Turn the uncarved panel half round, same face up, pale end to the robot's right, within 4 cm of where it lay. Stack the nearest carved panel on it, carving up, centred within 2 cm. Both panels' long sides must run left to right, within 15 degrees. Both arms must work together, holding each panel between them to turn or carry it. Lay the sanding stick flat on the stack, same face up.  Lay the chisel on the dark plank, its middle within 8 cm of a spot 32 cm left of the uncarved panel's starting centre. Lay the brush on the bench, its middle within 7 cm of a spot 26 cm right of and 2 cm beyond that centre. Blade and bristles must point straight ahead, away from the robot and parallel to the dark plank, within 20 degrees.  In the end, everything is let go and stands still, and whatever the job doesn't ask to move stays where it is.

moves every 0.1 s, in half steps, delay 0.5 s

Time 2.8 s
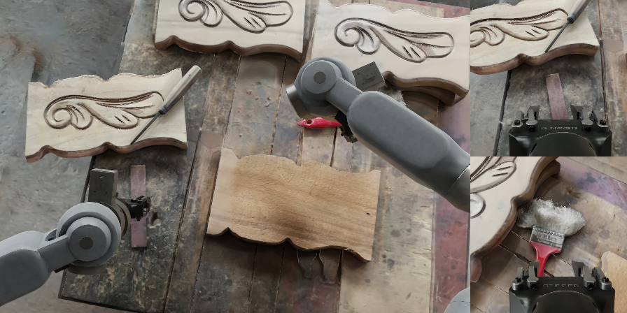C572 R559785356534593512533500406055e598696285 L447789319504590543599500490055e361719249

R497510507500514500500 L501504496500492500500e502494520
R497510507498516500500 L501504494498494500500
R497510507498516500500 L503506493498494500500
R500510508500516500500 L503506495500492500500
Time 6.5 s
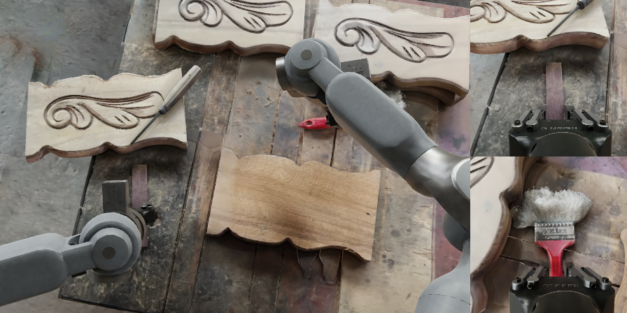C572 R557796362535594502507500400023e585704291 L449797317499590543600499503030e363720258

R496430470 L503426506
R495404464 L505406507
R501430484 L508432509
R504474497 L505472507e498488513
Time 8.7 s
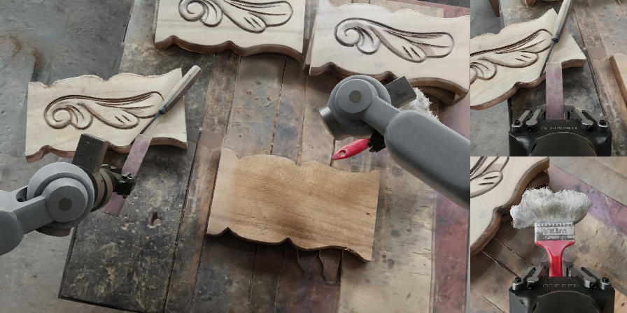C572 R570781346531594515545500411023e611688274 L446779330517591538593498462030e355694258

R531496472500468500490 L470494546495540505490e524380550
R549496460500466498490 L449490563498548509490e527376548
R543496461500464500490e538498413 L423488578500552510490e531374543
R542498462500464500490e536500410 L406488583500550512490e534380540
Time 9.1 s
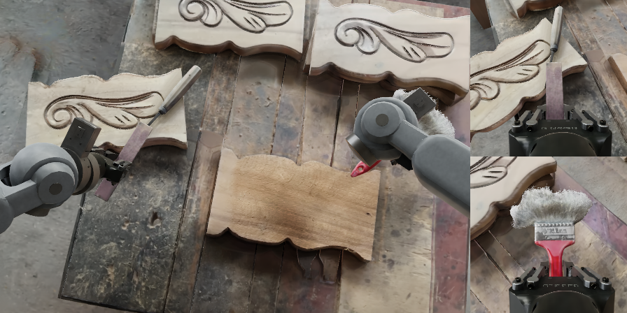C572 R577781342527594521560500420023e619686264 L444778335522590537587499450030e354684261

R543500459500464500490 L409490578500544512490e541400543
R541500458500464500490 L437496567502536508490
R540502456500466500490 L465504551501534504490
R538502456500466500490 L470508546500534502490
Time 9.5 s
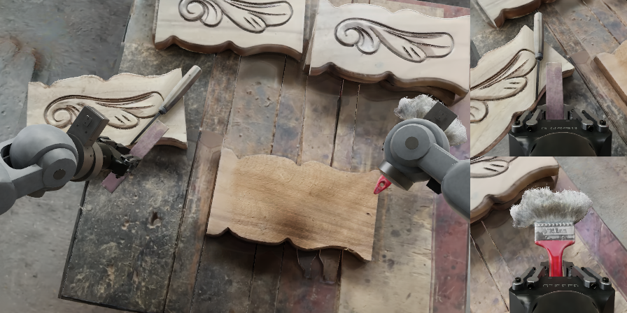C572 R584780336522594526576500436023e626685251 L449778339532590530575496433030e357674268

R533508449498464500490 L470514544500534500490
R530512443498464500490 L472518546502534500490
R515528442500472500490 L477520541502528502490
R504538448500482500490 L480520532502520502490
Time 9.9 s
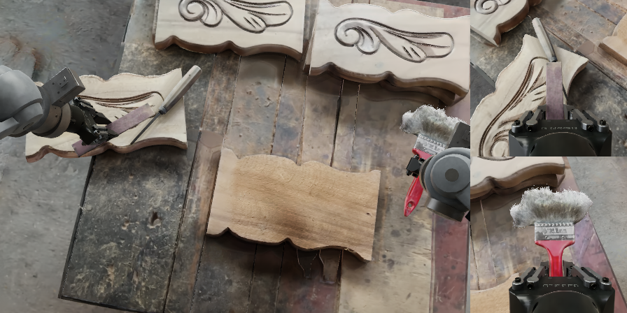C572 R592781328515594531591500458023e631684233 L438776351536591519549499413030e365657277

R493538454498484500490 L484516525502516500490
R495528464498488500490 L487514519500514500490
R495518476498492500490 L490510514500508502490
R497518486 L492514512500506502490
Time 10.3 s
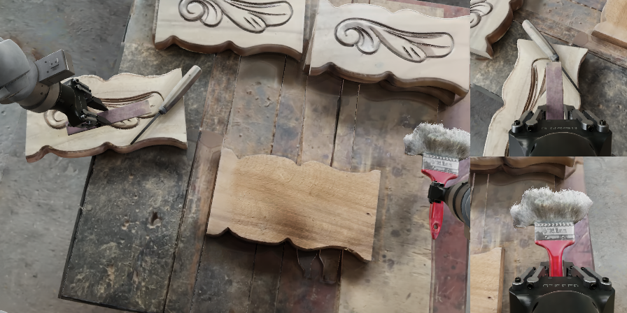C572 R599783319507594534598499483023e633683218 L434779359540591510525499403030e372655287

R499518494 L496518509
R499520494 L495518507500504500490
R500516498500498500490 L495514507500504500490
R500512498 L495512505
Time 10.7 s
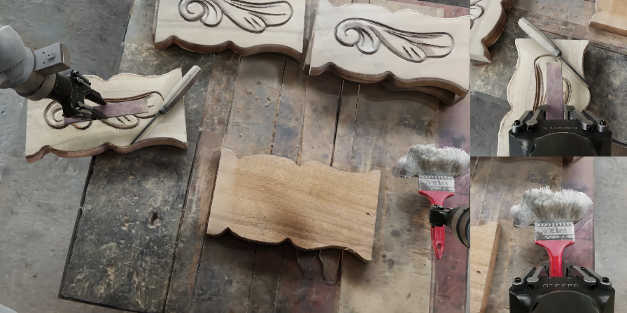C572 R599789311503594534600500492023e633683211 L432782363542591505514499401030e377656293

R502512498 L495510505502504500490
R500512498 L497512505
R500514498500498500490 L497512507500504500490
R500508500 L497508505
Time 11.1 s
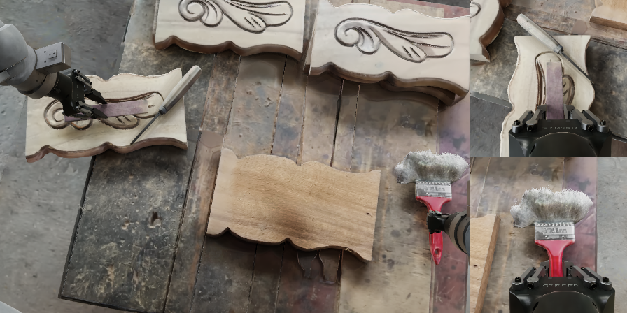C572 R598793310502594534600500494023e633683210 L432785364542591504511499401030e379658295

L497502505
hold
hold
hold
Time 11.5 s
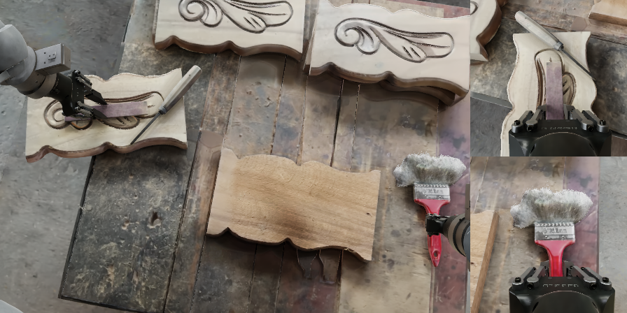C572 R599795309502594534600500494023e633683211 L431787364542591503508500400030e380659297

R498500500500498500525 L500502500500500502519
R498500500500498500525 L500502500500500502519
R500500500500500500522 L500500500500500500517
R500500500500500500508 L498500500500500500506
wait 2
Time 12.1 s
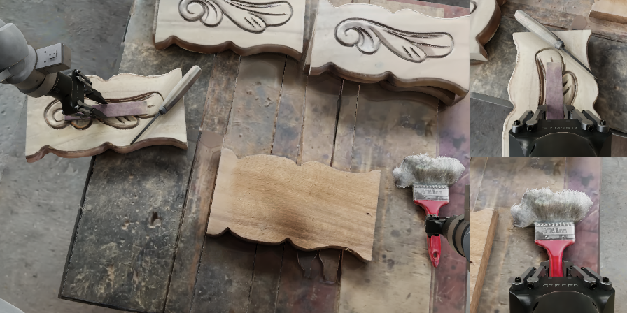C572 R598796309502594534600500495024e633684211 L431788365542591503507500400031e380660298

hold
hold
R500494500 L508472500500494500500
R500490500 L517442503500488500500
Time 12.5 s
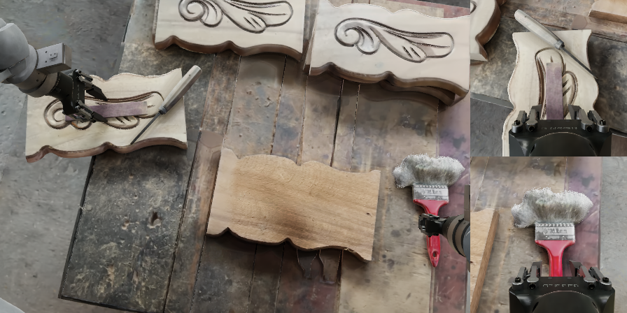C572 R598796309502594534600500496046e633684211 L431788365542591503507500400048e380659297

R500490500 L519450503502492500500
R498486498 L531466500500482500500
R498478498 L543468502498468500500
R498470500 L560466503500466500500e484498483
R496466501 L564476502500466500500e488504490
R496466499 L563486500500466498500
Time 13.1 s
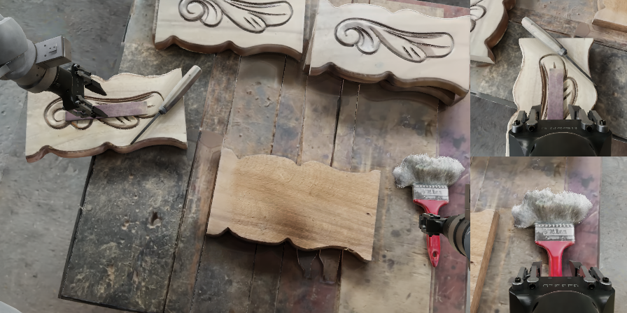C572 R599795309502594534600500496046e633683211 L433781366541591505512500401048e379656295

R494466499 L561492501500466500500
R491466498 L559496501498466502500
R489466498 L563498500498468500500e536484528
R489468496 L564502504498468500505e545478534
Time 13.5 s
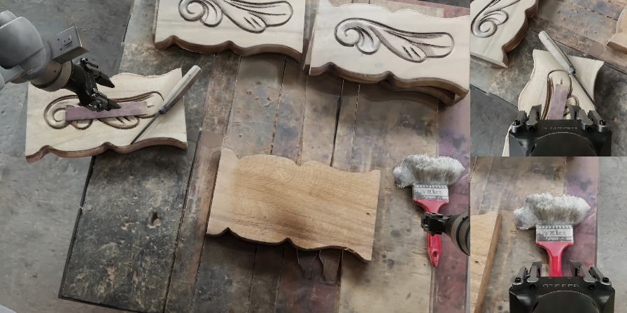C572 R598791309502594534600500496046e633683209 L440775368538592514535501406048e377654292

R491470496 L554506506498470502505
R494478499 L537506501498482502500
R492484500 L529512503500490500500e541480525
R491490498 L526514507500490500500e548476526
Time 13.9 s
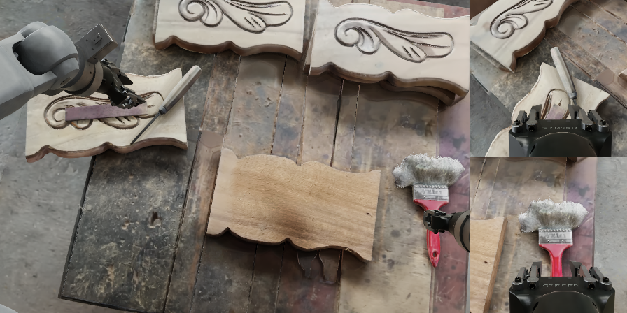C572 R597785309502594534600500495046e633681207 L452774369532592524558500419048e378655294

R491490498 L518514509500492502500
R493492497 L514510510500492502500
R493494497 L515510505498494500500e536486516
R493496497 L518506507500496500500e538480515
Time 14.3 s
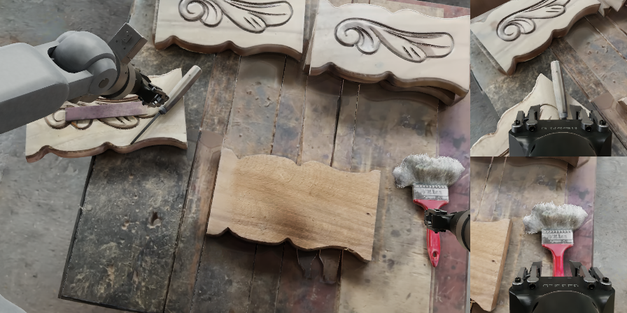C572 R596780308502594534600500495046e633677206 L461774371527592528572500431052e386652299

R495496497 L507506507500496502500
R495496497 L505506505500496500500
R493496497 L509506504500496500500
R493496497 L511506506500496500500e528486509
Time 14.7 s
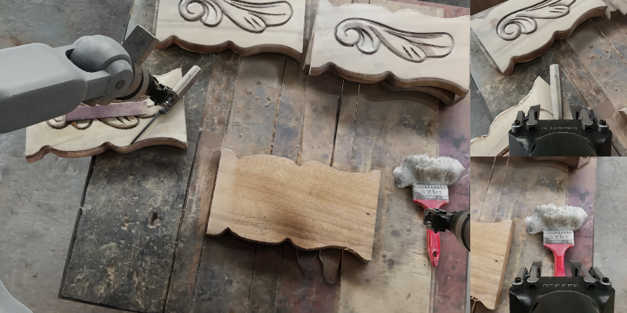C572 R595778308502594534600500495046e632676206 L465777372525592530576500435052e393650303

R495498497 L509502504e526486507
hold
hold
hold
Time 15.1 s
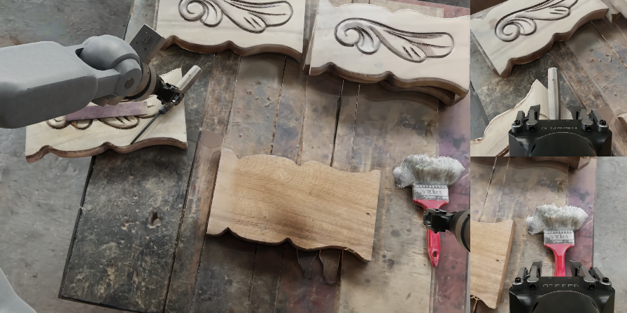C572 R595777308502594534600500495046e632676206 L467778373524592530578500437052e398648306

hold
hold
hold
hold
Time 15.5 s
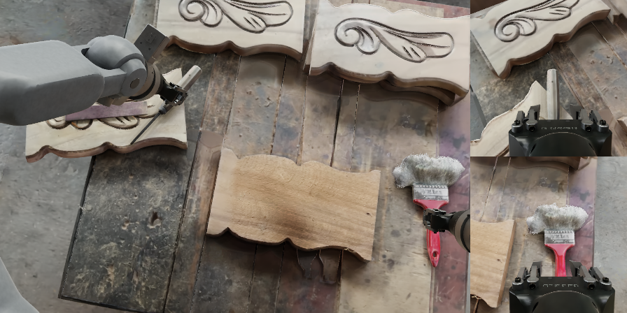C572 R595777308502594534600500495046e632676206 L468779373524592530579500438052e401646307

L501516504502498500500
L502532508502496500500
L498538500
L500530500
L500522502
L502516500
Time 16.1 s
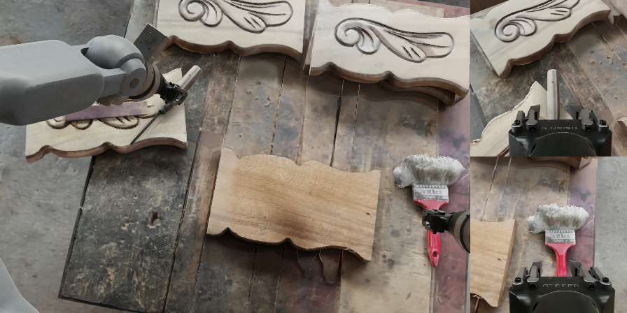C572 R594777307502594534600500496046e632676206 L468779374524592531579500438052e401647307

L502508500500500500460
L502504500500500500460
L502502502500500500460
L502500500500500500476
